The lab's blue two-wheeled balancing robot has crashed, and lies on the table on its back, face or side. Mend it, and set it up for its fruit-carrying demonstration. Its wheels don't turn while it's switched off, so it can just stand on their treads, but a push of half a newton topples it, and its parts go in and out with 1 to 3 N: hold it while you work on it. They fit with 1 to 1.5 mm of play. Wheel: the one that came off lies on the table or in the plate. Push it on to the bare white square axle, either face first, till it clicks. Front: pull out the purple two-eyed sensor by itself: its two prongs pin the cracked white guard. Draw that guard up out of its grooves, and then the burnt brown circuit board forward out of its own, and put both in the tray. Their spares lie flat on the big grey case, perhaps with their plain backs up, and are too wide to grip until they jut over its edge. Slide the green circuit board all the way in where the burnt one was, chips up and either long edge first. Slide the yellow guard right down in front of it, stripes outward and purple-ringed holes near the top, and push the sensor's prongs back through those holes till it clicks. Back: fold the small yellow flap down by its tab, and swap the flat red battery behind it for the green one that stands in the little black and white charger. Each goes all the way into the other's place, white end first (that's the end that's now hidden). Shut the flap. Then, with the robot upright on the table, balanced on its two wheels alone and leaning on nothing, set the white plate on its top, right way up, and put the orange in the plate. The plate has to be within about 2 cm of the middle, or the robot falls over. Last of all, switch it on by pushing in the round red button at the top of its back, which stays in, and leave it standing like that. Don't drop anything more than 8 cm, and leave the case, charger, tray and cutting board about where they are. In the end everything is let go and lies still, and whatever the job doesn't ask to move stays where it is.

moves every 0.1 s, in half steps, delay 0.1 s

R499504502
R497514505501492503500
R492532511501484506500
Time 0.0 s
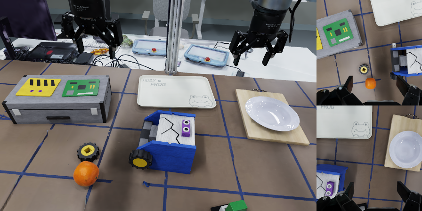C541 R575579392502600508600497505088 L462570381499600508597503477088

R487554518503474509500
R485574526504464512500
R479594530506454516500
R476610532508444520500
R473624532511436522500
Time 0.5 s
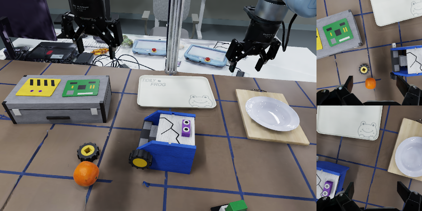C541 R573589395495599510597503522088 L462570381499600508597503477088

R469634530516428523500
R468640529520424524500
R465642522524420524500
R465640515529418525500
R465636508534418524500
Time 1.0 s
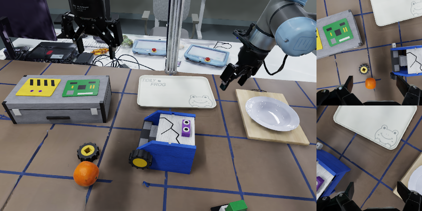C541 R568607399480597513583510554088 L462570381499600508597503477088

R466628500537418523500
R466618493540422520500
R466608489541426519500
R468596483542432517500
R470582479541438514500
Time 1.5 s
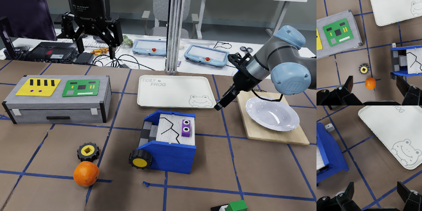C541 R563626399462591518553505585088 L462570381499600508597503477088

R473570479540446513500
R478556480535454510500
R481542482529462508500
R486530485521474505500
R491518492515482503500
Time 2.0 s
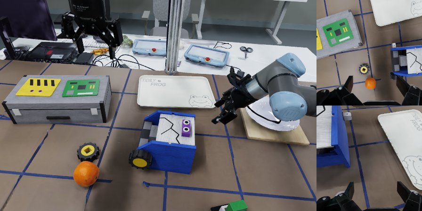C541 R560636396451584523528490596088 L462570381499600508597503477088

R495512494508490503500
R498506496504496501500
R498504499
hold
R500502500502498501500
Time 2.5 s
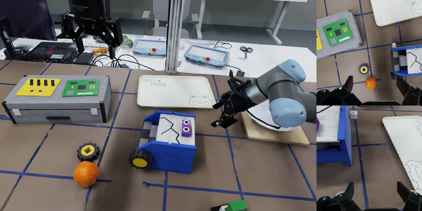C541 R559638395448582524522486596088 L462570381499600508597503477088

R498506496504494501500
R494512491510488502500
R492518487515482503500
R488522479524474504500
R484528474530468506500
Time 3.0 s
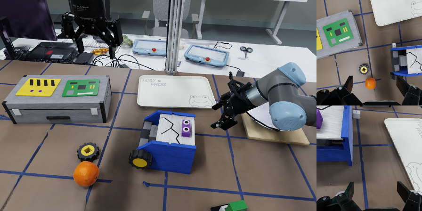C541 R558639394447581525518482597088 L462570381499600508597503477088

R480530466537460506500
R477532460544456506500
R473530452550452505500
R469526447557450506500
R468522441563448505500
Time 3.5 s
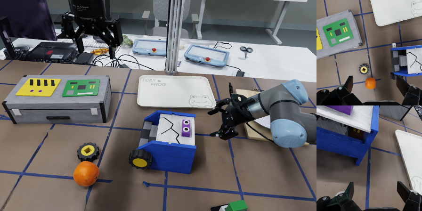C541 R555644389439574529499463593088 L462570381499600508597503477088

R467516436568448504500
R465510432571448503500
R463502428574450503500
R464494426577452502500
R462486425578456500500
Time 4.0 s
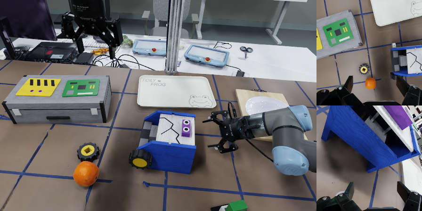C541 R549646378428560535476431568088 L462570381499600508597503477088

R464478426576460499500
R465472427574464498500
R467468431570468497500
R470468438566472497500
R474468446558478497500
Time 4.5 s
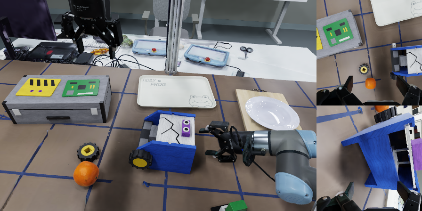C541 R544643368421547539466413534088 L462570381499600508597503477088

R479470454550482498500
R483474461540486499500
R488480472528490498500
R493486483518494498500
R497492491510496500500
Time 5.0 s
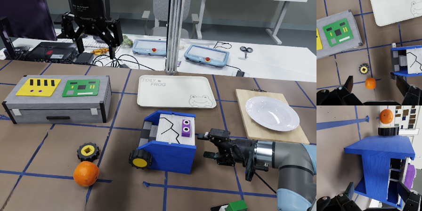C541 R541639362417537542463408509088 L462570381499600508597503477088

R498496496
hold
hold
hold
hold
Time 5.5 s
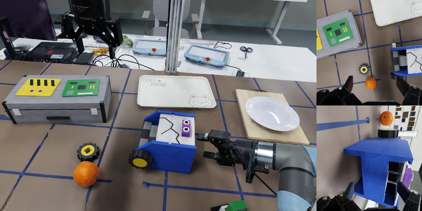C541 R541638361417536542462407505088 L462570381499600508597503477088

R493502507499500504490
R484504513499498509490
R473506518500498510490
R466508520500498510490
R464510521500498507500
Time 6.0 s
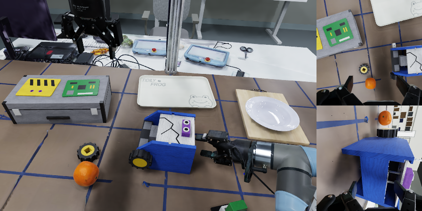C541 R539639362416534542465406505078 L462570381499600508597503477088

R462512520
R460514519
R460514519
R471512514
R474502509501500498492
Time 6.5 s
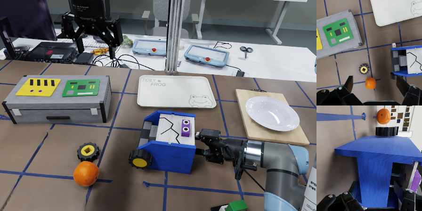C541 R534641365415532541467406505077 L462570381499600508597503477088

R478492507501500498492
R478484504501500498492
R478480504
R478476504
R476474503
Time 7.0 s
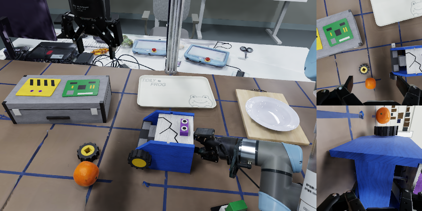C541 R530640366415532541467406505069 L462570381499600508597503477088

R476474503502500501492
R476474503502500501492
R478474504502500501492
R478472504
R478472504
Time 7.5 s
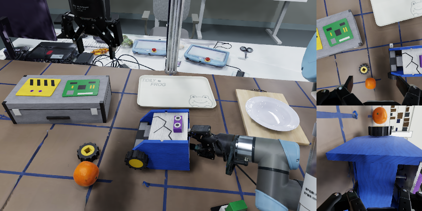C541 R527636366415532541467406505065 L462570381499600508597503477088

R475472505
R481478504501500498460
R486484503501500498460
R492488502501500498460
R496492502
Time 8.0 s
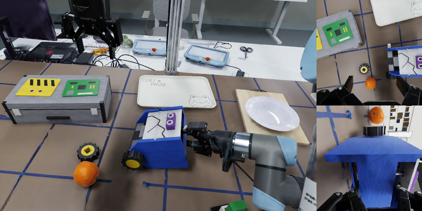C541 R524633367415532541467406505062 L462570381499600508597503477088

R497494501
R499494502
hold
hold
hold
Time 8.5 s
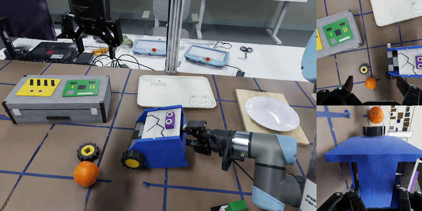C541 R524632367415532542467406505062 L462570381499600508597503477088

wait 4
L500502500
L497508501498504499500
L495518504497508498500
L491530503495516497500
L487544505492522497500
L483558507491528496500
L478570507490534493500
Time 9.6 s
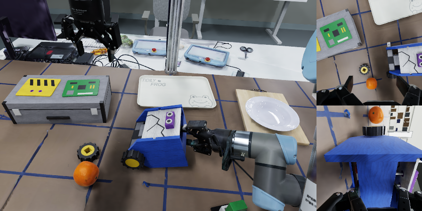C541 R524632367415532542467406504062 L461573381500600506596501471088

L475582507489540492500
L472592505488544489500
L469600503488550486500
L466606500489554485500
L462612498488556482500
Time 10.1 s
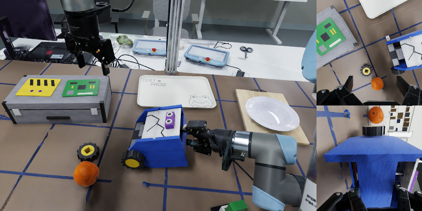C541 R524632367415532541467406505062 L457585382505600499588495452088

L462618495490560479500
L461620490492562477500
L460624487494564474500
L461624483496564471500
L462624478498564467500
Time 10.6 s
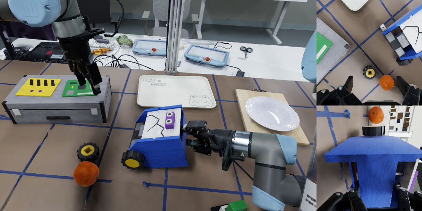C541 R524632367415532541467406505062 L451603381514599491567484428088

L462622474501564467500
L466618469505564465500
L468614466508562464500
L472610463511562464500
L473604462513558463500
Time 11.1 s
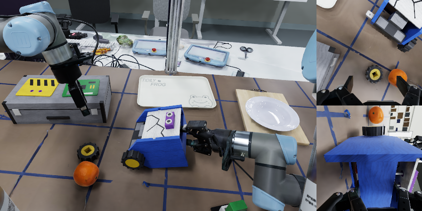C541 R524632367415532542467406505062 L446621377527595485536475410088

L476598461516556463500
L480592459518554464500
L484586460520550465500
L486578461521546466500
L490572462522542469500
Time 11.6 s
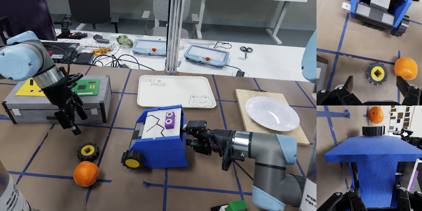C541 R524632367415532542467406505062 L442637371541589483501480402088

L492564465522538469500
L494556467521534473500
L496548471520530475500
L497542473518526478500
L499534477517520483500
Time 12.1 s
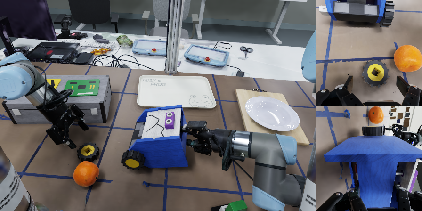C541 R524632367415532542467406505062 L441645366551584483480493402088

L500526483513516485500
L499518487510512490500
L501512491507508493500
L501508496503504495500
L501504496
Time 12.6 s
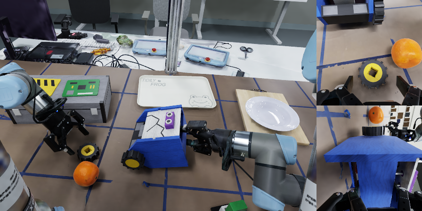C541 R524632367415532542467406505062 L441648364555582485474499404088

hold
hold
hold
hold
hold
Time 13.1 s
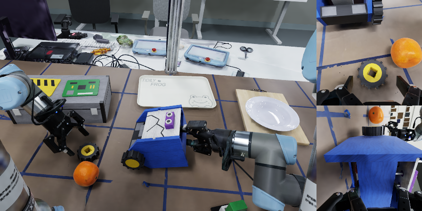C541 R524632367415532542467406505062 L441649363556582485473500404088

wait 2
L502502501501516503500
L504502501501530503500
L506504502501546503500
L507504500502554501500
L507504500502560501500
L507504500502562501500
L507504500502564501500
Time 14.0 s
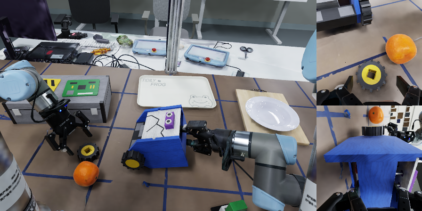C541 R524632367415532542467406505062 L442649363549582471450500414088

L507504500502564501500
L507504500502564501500
L507506500502564501500
L507506500502564501500
L507506500500564500500
